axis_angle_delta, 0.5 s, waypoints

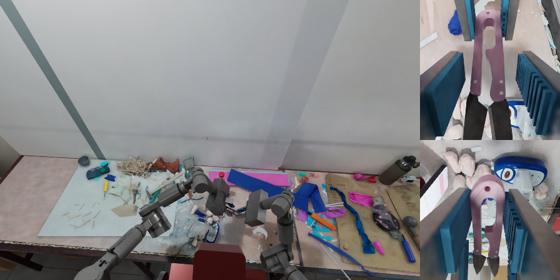R 387 -101 199, 11 52 -84, -98 20 -1, 21. L 394 -56 215, -10 -51 -85, -98 22 -1, 37. Camera -57 12 1205, 67 5 -74, 7 -100 0

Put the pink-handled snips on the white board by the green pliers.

right gripper: 1.4
left position: 0.1 -0.1 -0.2; rotation: 0.23 0.15 0.96 0.1; gripper: 2.2
